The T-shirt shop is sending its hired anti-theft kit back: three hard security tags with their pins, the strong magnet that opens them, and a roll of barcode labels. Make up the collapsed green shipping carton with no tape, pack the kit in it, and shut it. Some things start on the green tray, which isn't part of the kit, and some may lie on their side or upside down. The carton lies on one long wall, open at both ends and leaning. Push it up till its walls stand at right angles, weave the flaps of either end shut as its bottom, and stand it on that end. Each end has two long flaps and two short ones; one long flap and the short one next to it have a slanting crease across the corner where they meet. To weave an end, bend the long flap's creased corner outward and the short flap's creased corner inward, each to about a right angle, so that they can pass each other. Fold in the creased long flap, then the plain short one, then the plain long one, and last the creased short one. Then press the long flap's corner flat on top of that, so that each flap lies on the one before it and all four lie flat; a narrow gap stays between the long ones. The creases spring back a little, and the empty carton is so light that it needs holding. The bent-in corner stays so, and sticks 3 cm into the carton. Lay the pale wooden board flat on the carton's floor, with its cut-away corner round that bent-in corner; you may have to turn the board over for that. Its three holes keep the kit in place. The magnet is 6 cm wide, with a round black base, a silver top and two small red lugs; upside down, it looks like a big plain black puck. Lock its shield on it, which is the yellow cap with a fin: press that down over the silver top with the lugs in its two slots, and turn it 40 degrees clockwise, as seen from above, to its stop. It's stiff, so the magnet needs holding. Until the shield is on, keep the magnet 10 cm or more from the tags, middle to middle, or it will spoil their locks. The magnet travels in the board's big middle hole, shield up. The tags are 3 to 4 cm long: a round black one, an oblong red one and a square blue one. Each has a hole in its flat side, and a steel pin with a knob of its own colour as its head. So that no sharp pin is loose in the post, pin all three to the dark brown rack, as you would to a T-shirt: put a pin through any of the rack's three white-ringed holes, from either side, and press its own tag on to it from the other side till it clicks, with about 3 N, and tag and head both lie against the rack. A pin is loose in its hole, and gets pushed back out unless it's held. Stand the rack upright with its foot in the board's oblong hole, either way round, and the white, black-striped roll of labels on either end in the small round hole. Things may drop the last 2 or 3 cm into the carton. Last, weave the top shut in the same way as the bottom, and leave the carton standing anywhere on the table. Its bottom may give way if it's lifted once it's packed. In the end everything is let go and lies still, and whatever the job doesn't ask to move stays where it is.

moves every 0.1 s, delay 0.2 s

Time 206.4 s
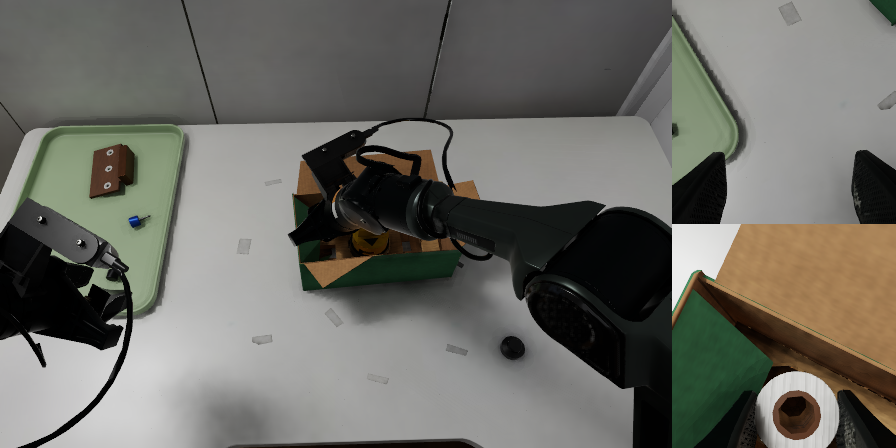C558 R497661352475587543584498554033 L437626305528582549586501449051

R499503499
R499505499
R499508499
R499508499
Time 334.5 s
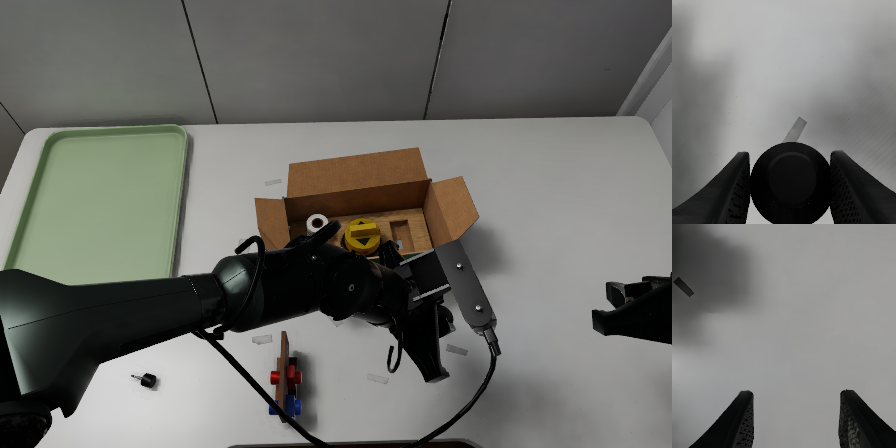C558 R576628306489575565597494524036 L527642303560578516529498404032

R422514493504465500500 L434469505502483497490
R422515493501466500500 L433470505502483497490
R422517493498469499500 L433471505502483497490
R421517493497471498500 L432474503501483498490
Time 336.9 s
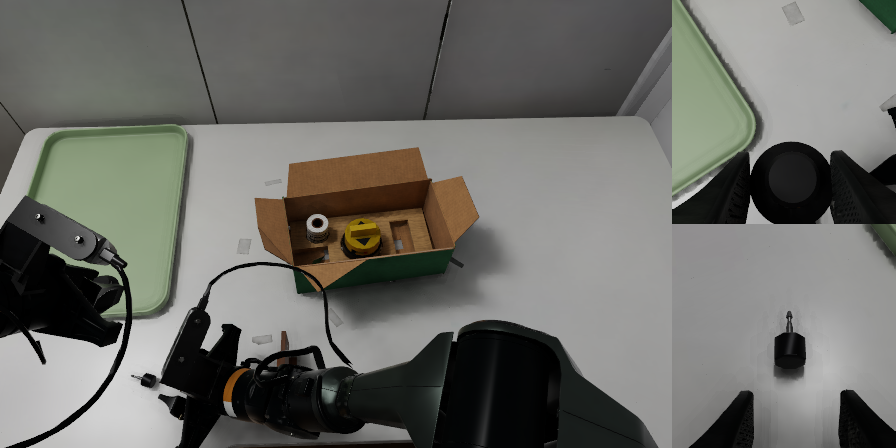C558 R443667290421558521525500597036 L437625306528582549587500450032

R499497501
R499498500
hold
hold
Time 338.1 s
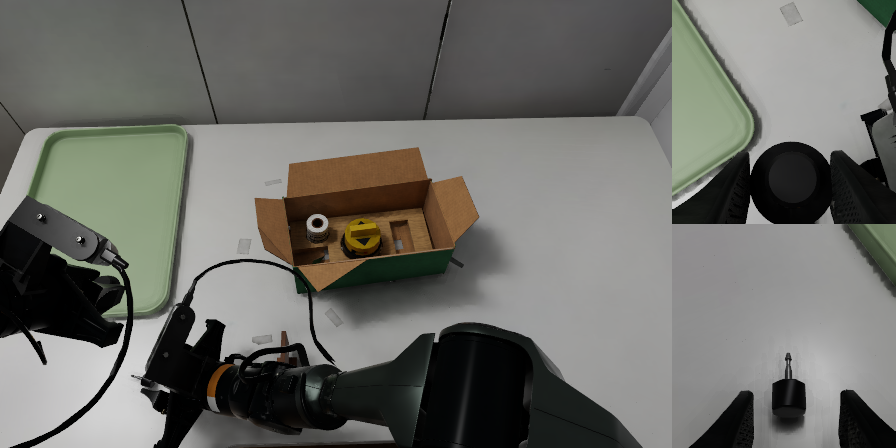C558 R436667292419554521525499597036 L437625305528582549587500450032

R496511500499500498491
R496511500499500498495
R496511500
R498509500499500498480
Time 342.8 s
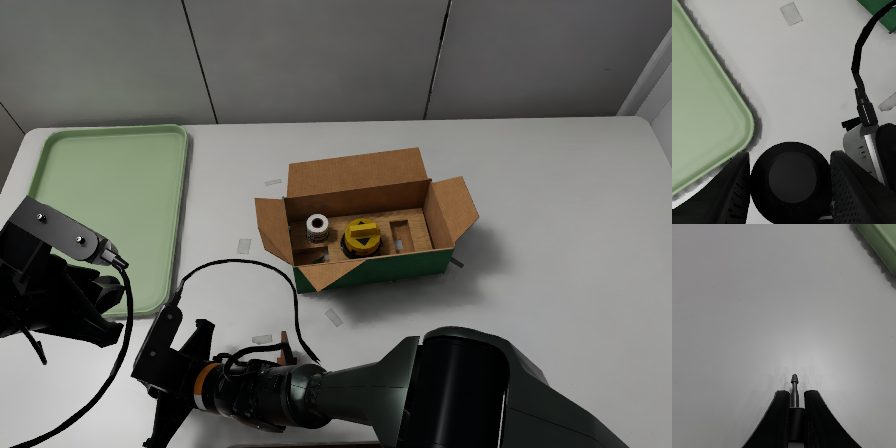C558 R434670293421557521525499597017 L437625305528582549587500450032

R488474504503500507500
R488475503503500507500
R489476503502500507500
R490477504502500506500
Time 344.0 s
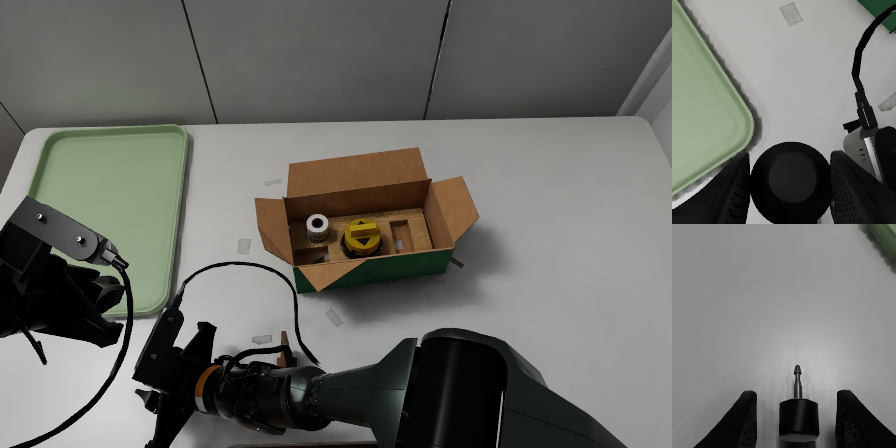C558 R434671293421557521525499597033 L437625305528582549587500450032

R498504501
R498502502
R498501502
R498501502
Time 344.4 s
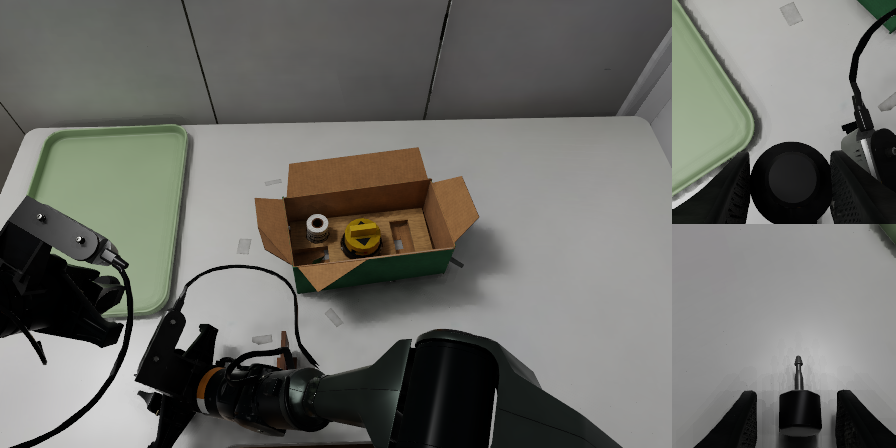C558 R434672293421557521525499597033 L437625305528582549587500450032

hold
hold
hold
hold
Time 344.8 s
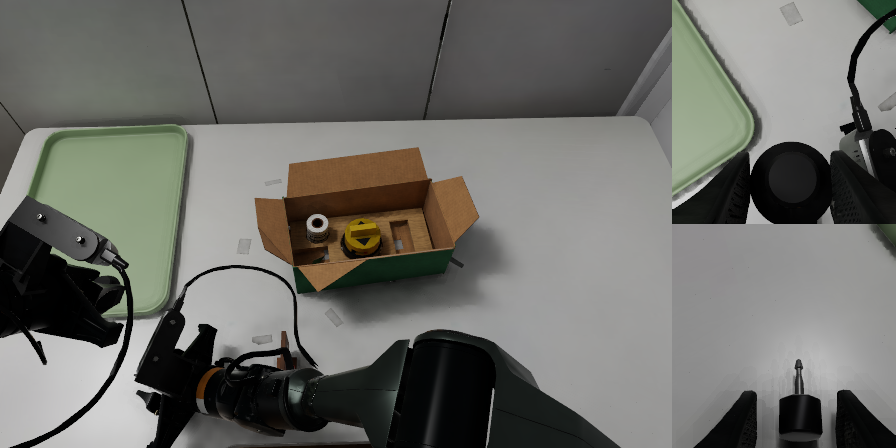C558 R433673293420556521525499597033 L437625305528582549587500450032

hold
R503500499
R505500498
R505500498500500499494
R505500499500500499494
R504499499
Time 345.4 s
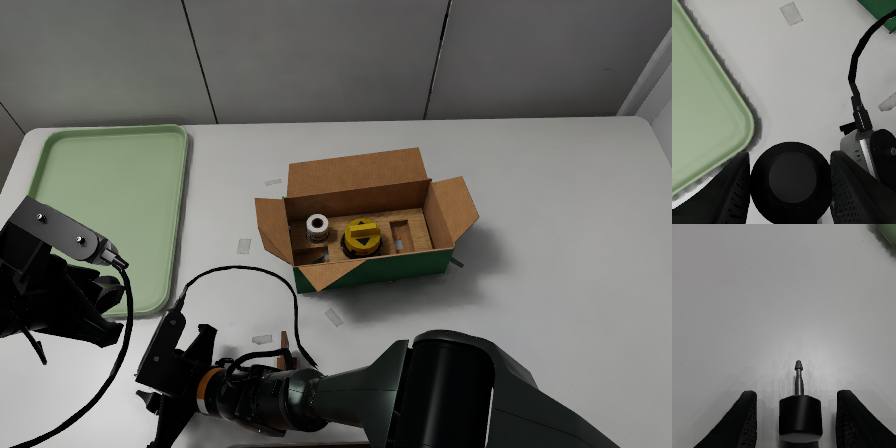C558 R434673293420556522525499597032 L437625305528582549587500450032

R503498499
R503498499
R503499499
R502499499500500500480
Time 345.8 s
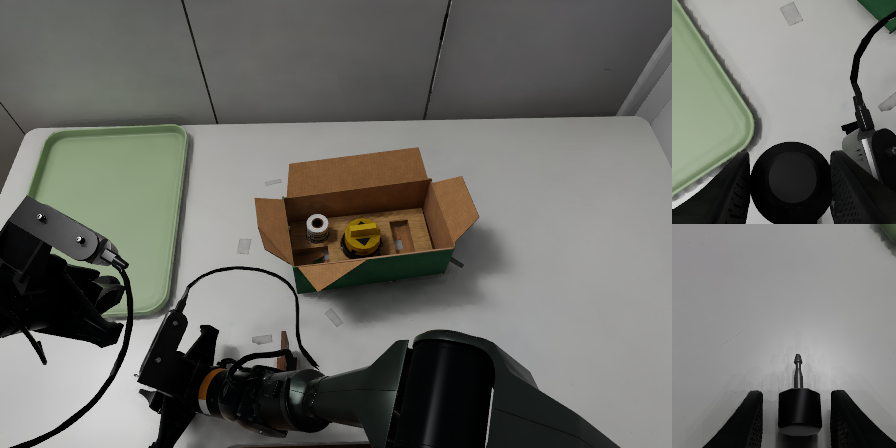C558 R434673293420556522526499597028 L437625305528582549587500450032

R501499500500500500480
R500499500500500500489
R500499500500500500492
R500499500500500500492
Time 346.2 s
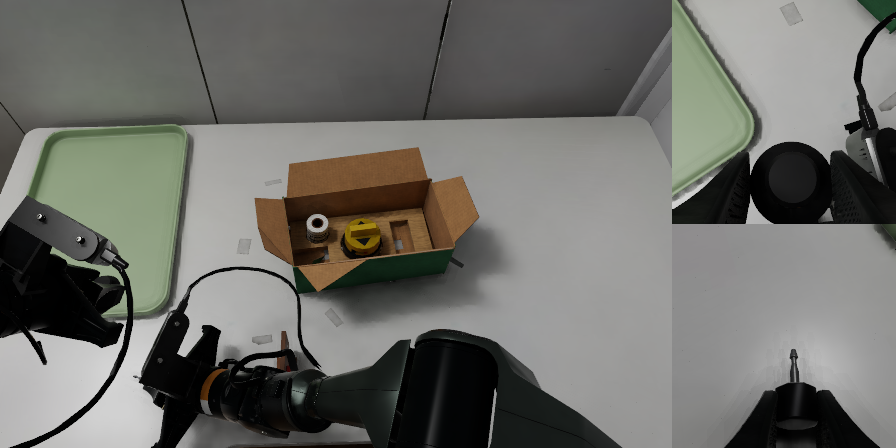C558 R435673292420557522525499597016 L437625305528582549587500450032

R500500500500500500492
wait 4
R504483499
R508465497
R525455492501498499490
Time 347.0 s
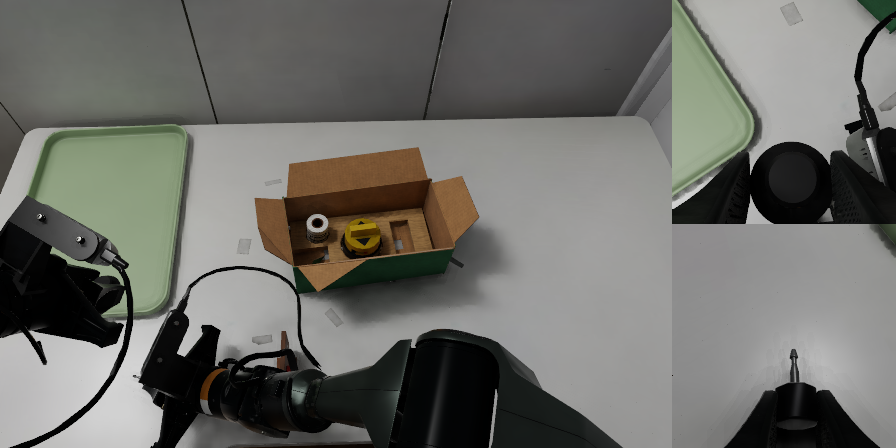C558 R435672292420556522525499597016 L437625305528582549587500450032

R539454488502497499490
R553462483503496498490
R560467483503496498490
R565472486504496499490 L509512498488486493490
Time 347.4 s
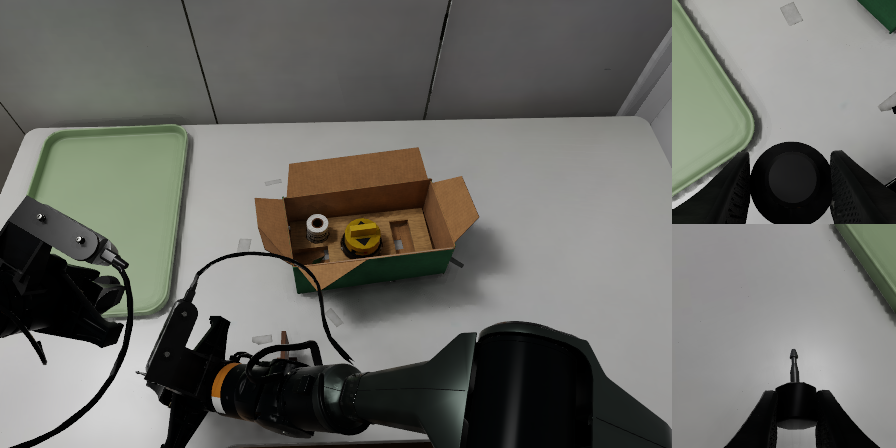C558 R446656289420556521523497597016 L437625305528582549587500450032

R567474490505495500490 L519523496477473486490
R568478493506494500490 L525531495468461481490
R569481494507493500490 L526535496464457480490
R566495502508492499490 L527535496463456480490
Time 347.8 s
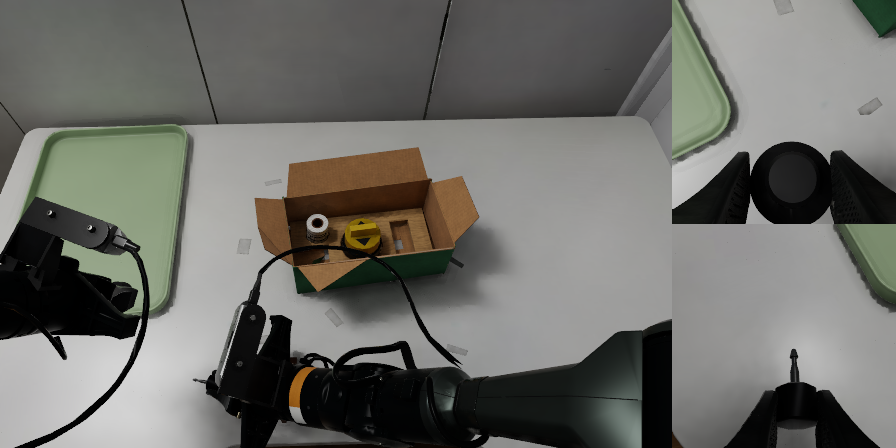C558 R469647285420557520518491598016 L442630304529587540594482471032

R563508510509491499490 L528535496463457480490
R558523520509490499490 L531534496463456480490
R555532525510488499490 L532533496463456479490
R531543529509489499490 L533532496463456479490
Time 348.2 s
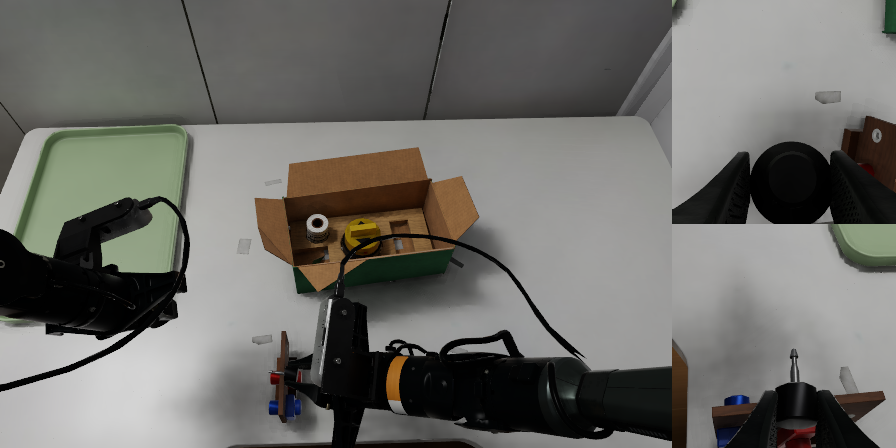C558 R491647290419556519510482598016 L451642302535592517588461529032

R509554531508489499490 L533532496463456479490
R490545524505493500490 L532533495463456479490
R481530518503496501490 L530535493462456479490
R480514509 L530534494462456478490
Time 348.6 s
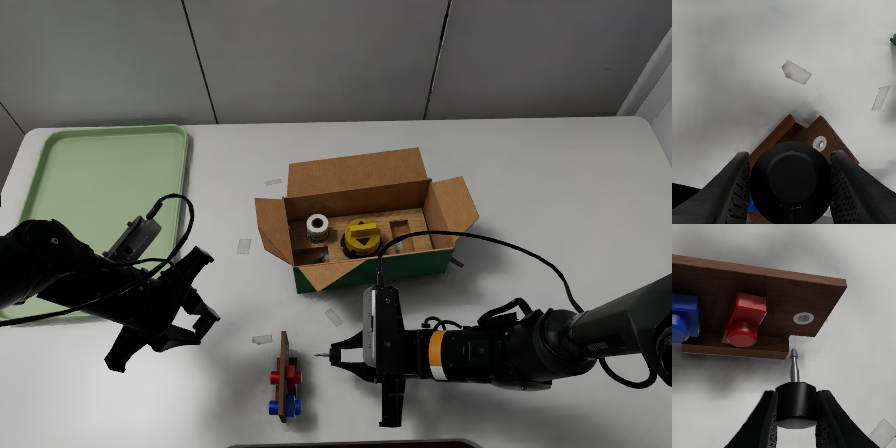C558 R498663299418556515500474597016 L462652301552585502552466578032

R482506505 L530533495462456478490
R488503502 L528529496474470485490
R494503501 L525524497486484491490
R498505501 L522514497495495496490
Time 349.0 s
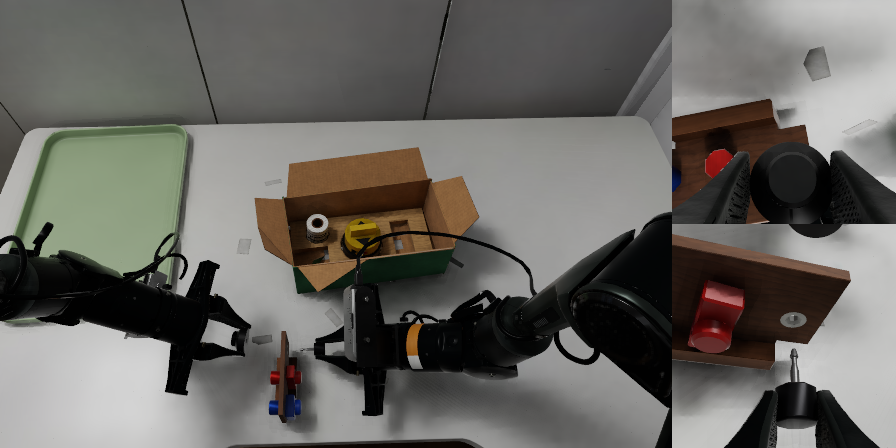C558 R492665301417554514498472596016 L472663301569573501504495600032

R499505501 L518507495498499498490
R499505501 L511503496
R499504501 L505502497
R499503501 L502502497
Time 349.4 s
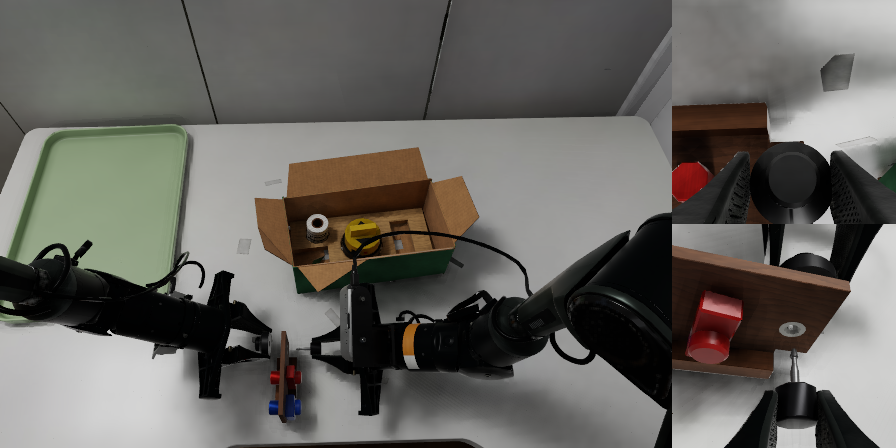C558 R492665301417554514498472596016 L478666301571571502500498600032

R500502500 L501502497
L501502497
L501502497
L501501497
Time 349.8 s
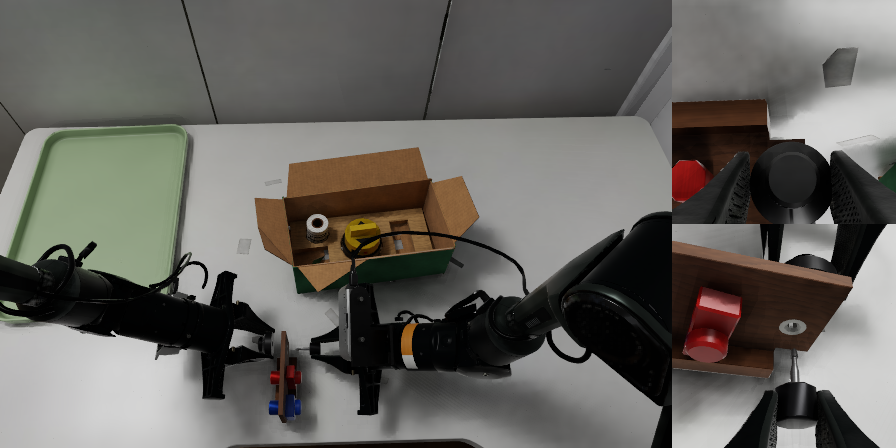C558 R492666301418555514498473596016 L478666301571571502500497600032

L501501497
L501500498
L501500498
L500499498
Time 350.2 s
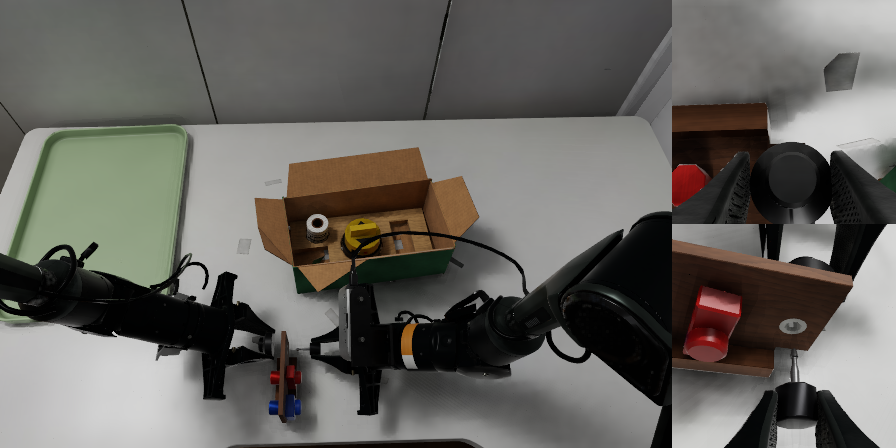C558 R492666301418555514498473596016 L478667301571571502500498600032

L500499498
hold
hold
hold
hold
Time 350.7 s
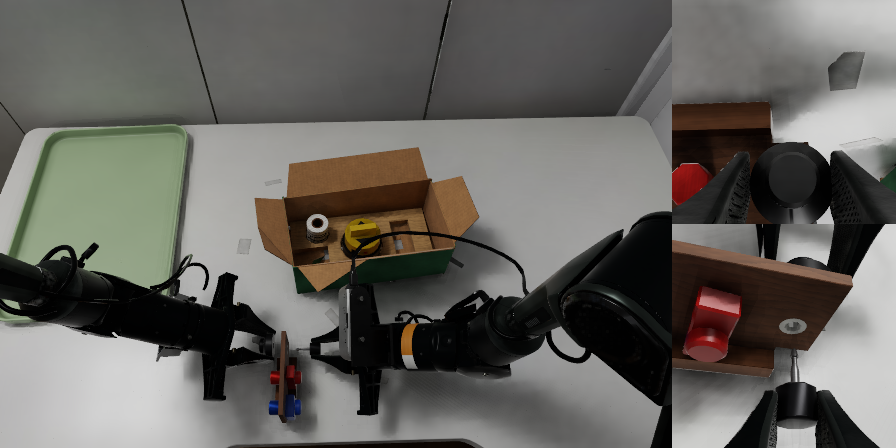C558 R492666301418555514498473596016 L478666300571570501500498600032

hold
R499499500 L502500498
R498498500500501498490 L504501496
R498497499 L505501495501501501490
R497496501 L506500497
R495495502 L505500500
R495494503 L503501502
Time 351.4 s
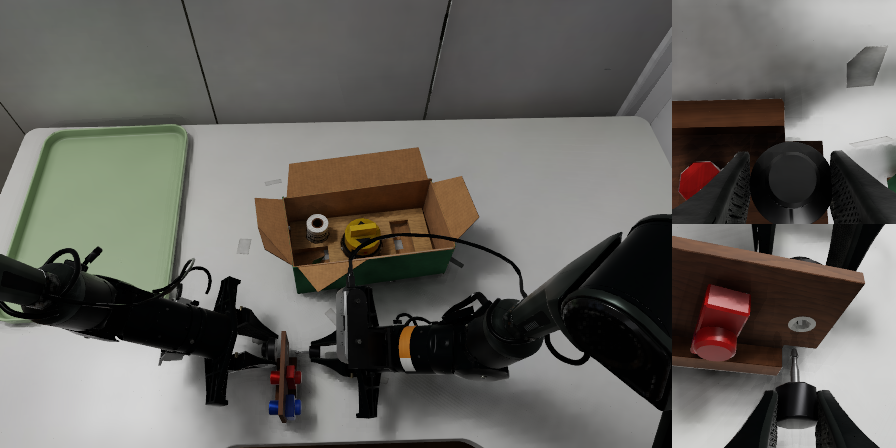C558 R491667300419557514498474597016 L480667298572570500501499600032

R495495503 L502501503
R497495503 L501500504
R498495503 L500500504
R499495503 L500501504
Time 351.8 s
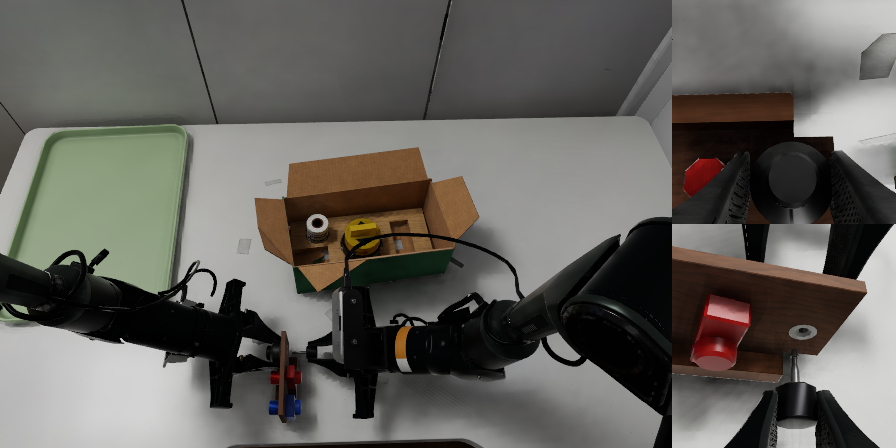C558 R490667300419557514498474597016 L481667298571570500501499600032

R499496503 L499501504
R499496502 L499500504
R499497502 L500500504
L500500503
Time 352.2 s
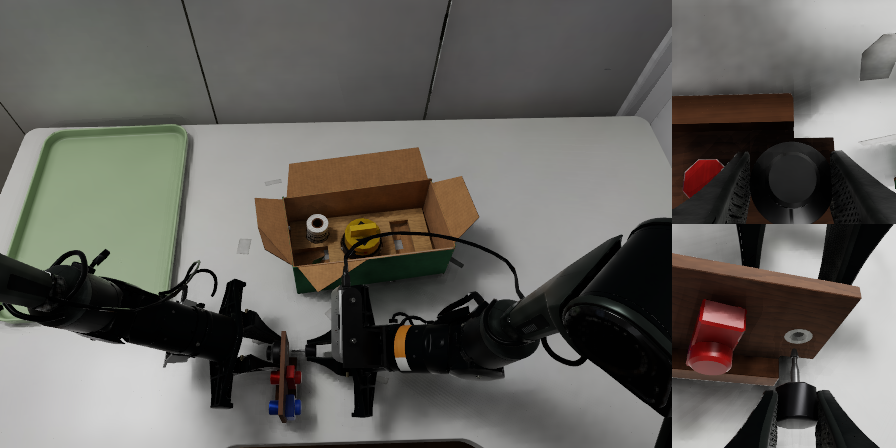C558 R490666301419557514499474596016 L481667298571570500501499600032

L501499503
L501498502
L501498502
L501499502
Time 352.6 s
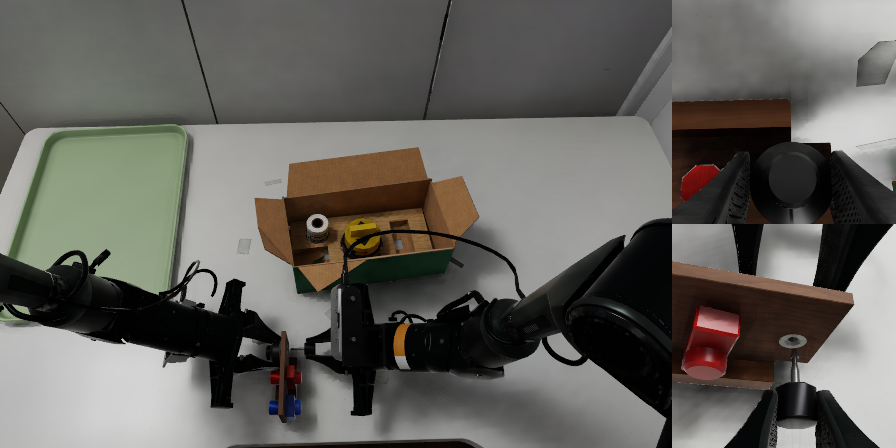C558 R490665301419556515499473596016 L481667298570571500501498600032

L500499501
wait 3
L500500500
R499499500 L501499501
R499499500 L502499501
R498500500 L502499501
R497500499
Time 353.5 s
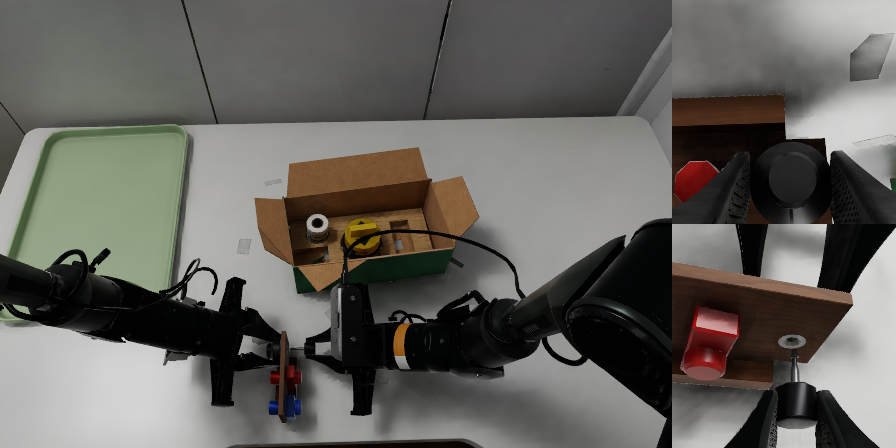C558 R490665301419556515499473596016 L481667299571571501501498600032

R497500499
R497500499
R497501500
R497501500
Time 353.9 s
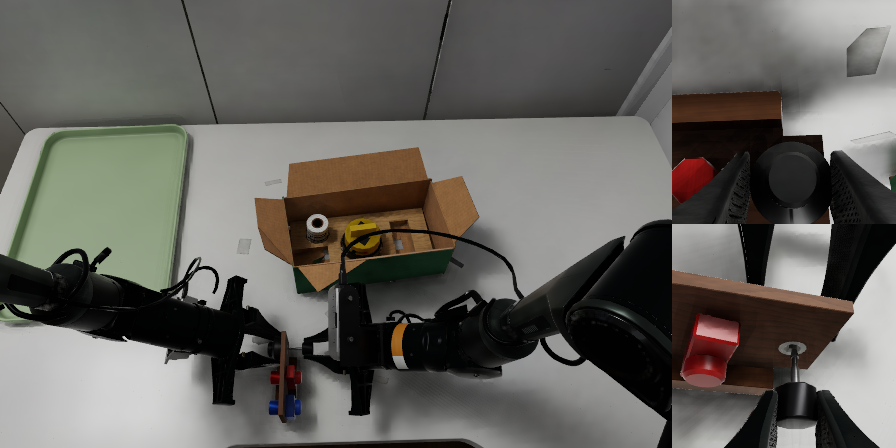C558 R489665301419556514498473596016 L481667299571571501501498600032

R497501500
R497501500
R497501500
R496501501
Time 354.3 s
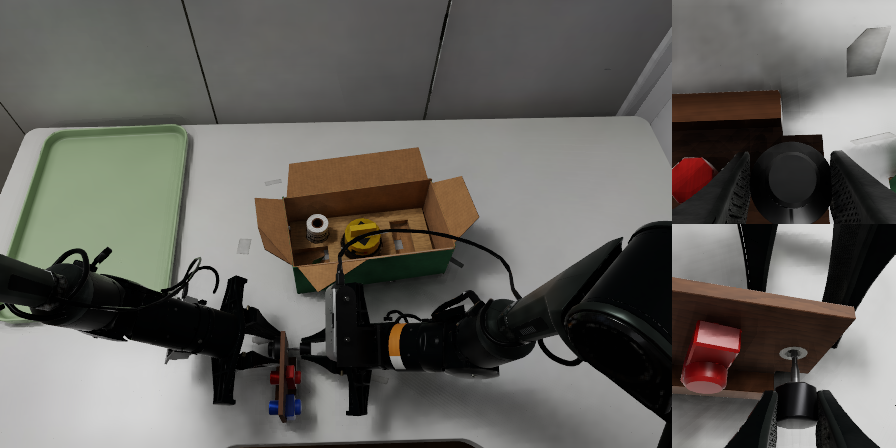C558 R488665301419557515498473596016 L481667299571571501501498600032

R496500501
R496500501
R496500500
R495500500
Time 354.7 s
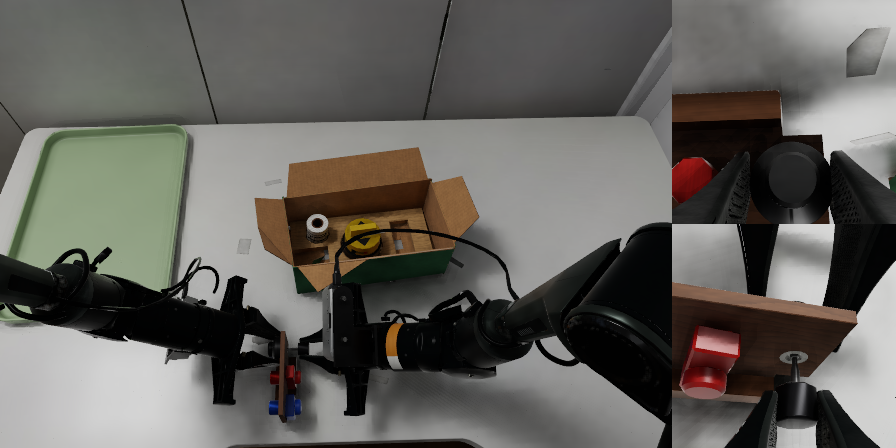C558 R488665301419557515498473596016 L481667299571571501501498600032

R495500500
R494500501
R495501501
R496501501
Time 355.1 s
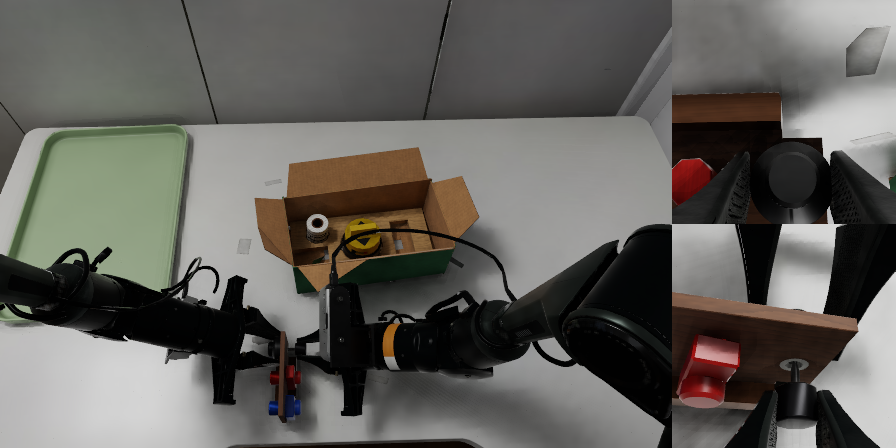C558 R486665301419557515498472596016 L481667299571571501501498600032

R497501500
R498501500
R498501500
R498501500
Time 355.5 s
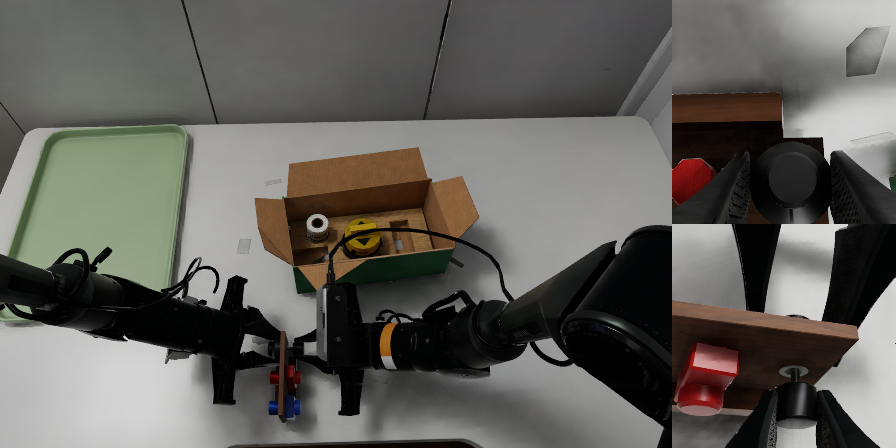C558 R486665301419557515498472596016 L481667299571571501501498600032

hold
hold
R497500500 L502500499
R495500500 L503500499
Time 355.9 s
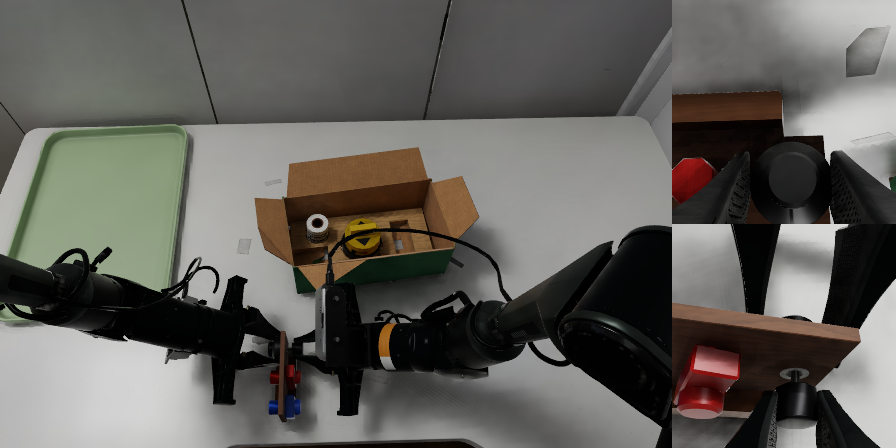C558 R486665301419557515498473596016 L481667299570571501501498600032

R494499500 L504500499
R493499501 L504499500
R492498501 L505499500
R492498501 L506498500
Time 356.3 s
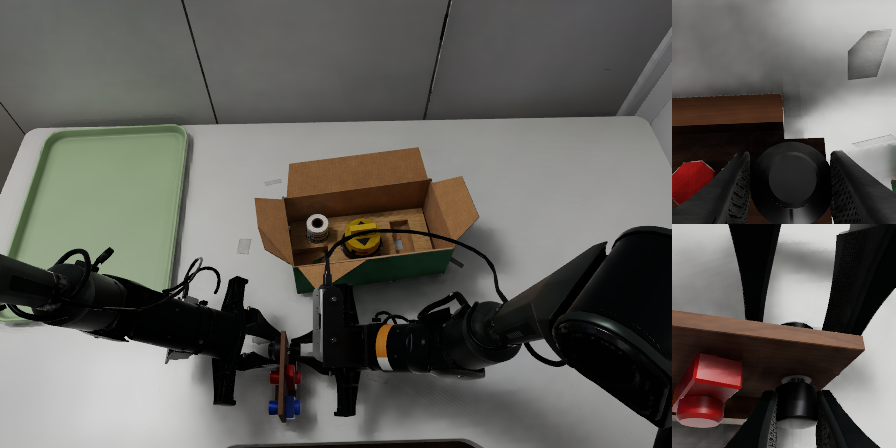C558 R484666301419557515499473596016 L481667299570572501502497600032

R492499501 L506498499
R490498500 L507498499
R490498500 L508498498
R491498499 L508498498
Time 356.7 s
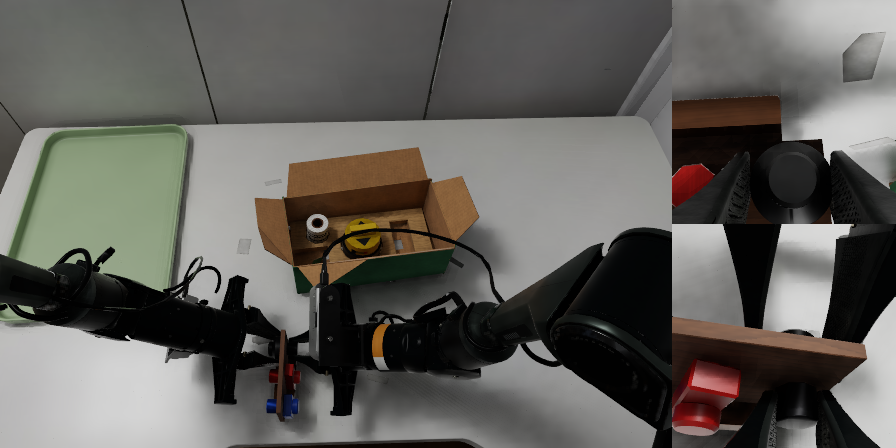C558 R484666301419557515500474596016 L481667300569572502501497600032

R491498499 L508498497
R491498498 L508498497
R491498498 L508498497
R491498498 L508497496498501498490
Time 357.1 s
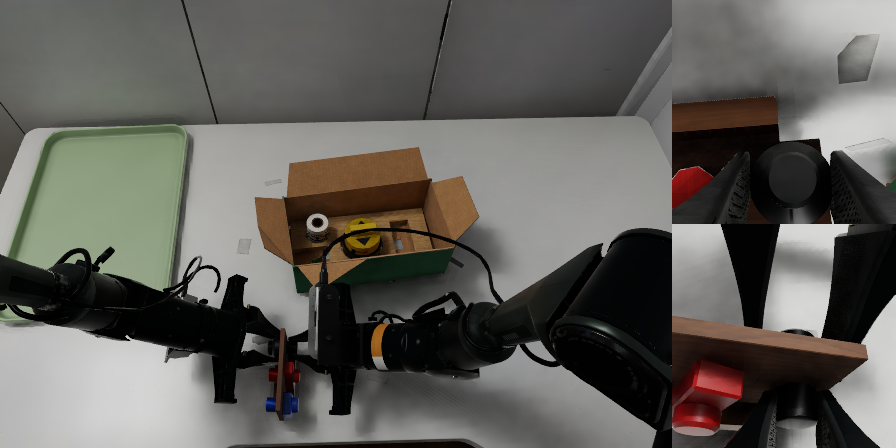C558 R484666302420557516501474597016 L481667300569573502500497600032

R491498498 L508497496498501497490
R491498498 L508498496498501497490
R491498498 L508497496499502497490
R491498498 L509497496499502497490
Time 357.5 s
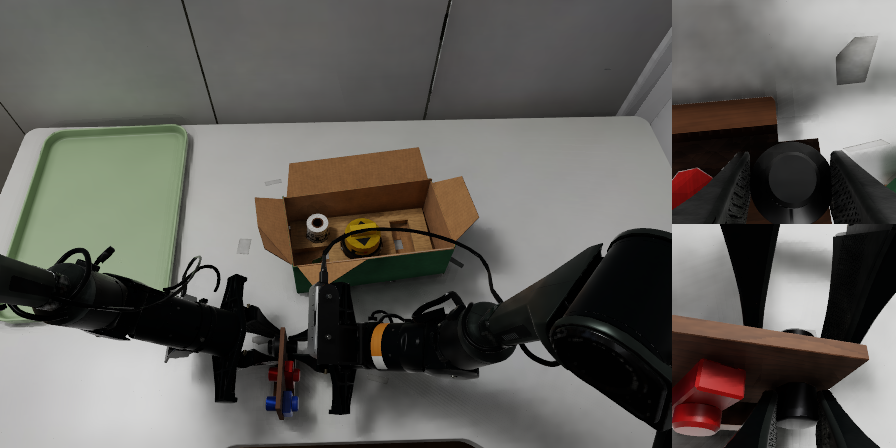C558 R484666302420557516501474597016 L481667300569573502499497600032

R491498498 L509497496499501497490
R491498497 L508497496499502497490
R491498498 L508498496499502497490
R495500499502498501490 L505499499499501497490
R499501501502498501490 L501500502499501497490
R499501500502498501514 L501500502499501497514
R499501500502498501510 L502500501499501497510
R499501499502498500507 L502500500499501498506
L502500499
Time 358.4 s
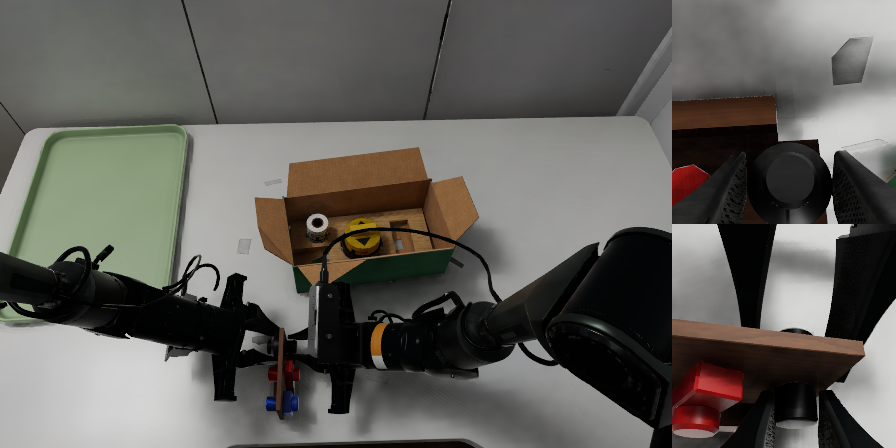C558 R484666302419557516501474596026 L481667301569572502500497600042

hold
hold
hold
hold
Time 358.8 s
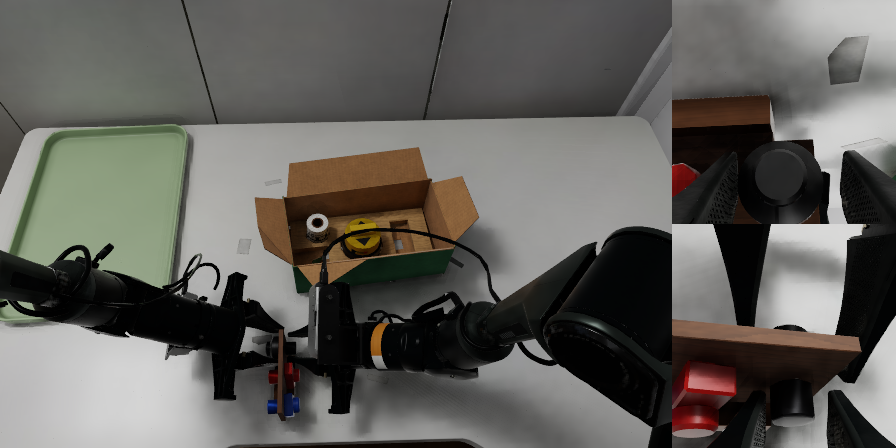C558 R483666302419557516500473596026 L481667301570572502500497600042

R507495498 L495494499
R514490496 L489487499
R518485494 L484482500
R521483494 L479481501
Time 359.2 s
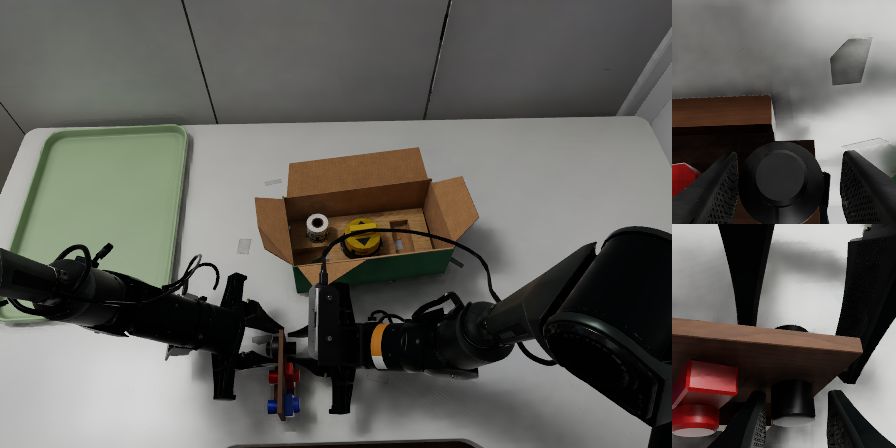C558 R484665302419556516500472596026 L481666300571570500501498600042

R516466493499504500500 L472478501512512508500
R512449492500507501500 L467475501524526515500
R506449492494514499500 L463472503533536521500
R502458489487519497500 L461472506537539523500
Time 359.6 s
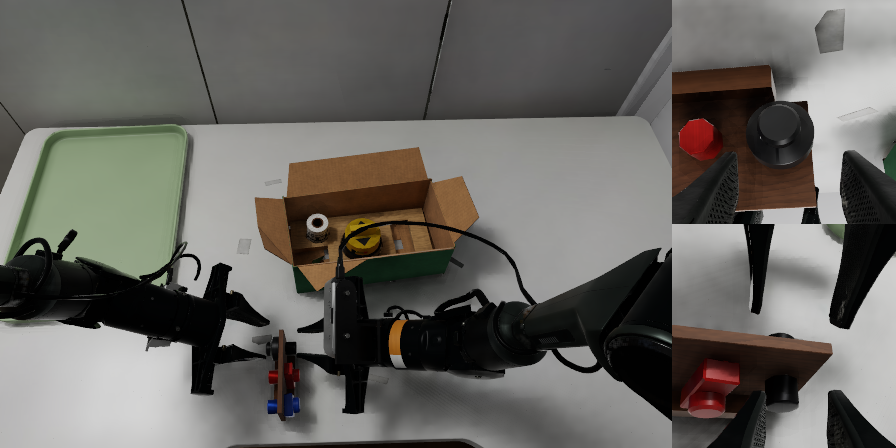C558 R488653301417553519503470595026 L474658300568573499514489598042

R500481489475529491500 L460472508538539523500
R498496491467538488500 L461471508538539522500
R499506491466538487500 L462470508539541522500
R503507494474533490500 L474479506527528515500
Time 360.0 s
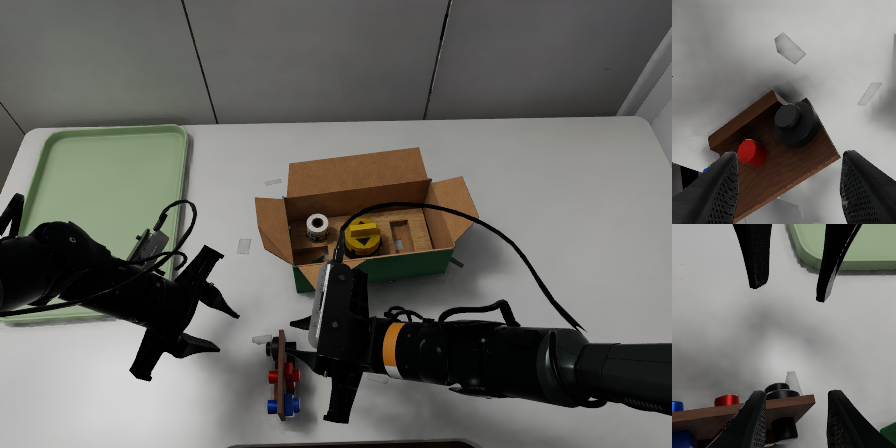C558 R485642297426561528524486596026 L462649301549587504559464572042

R503507493475536490500 L475478508527529515500
R502508494476543488500 L473474508531532516500
R502509493475549486500 L468468510537539519500
R504509493477553486500 L466465511540542520500
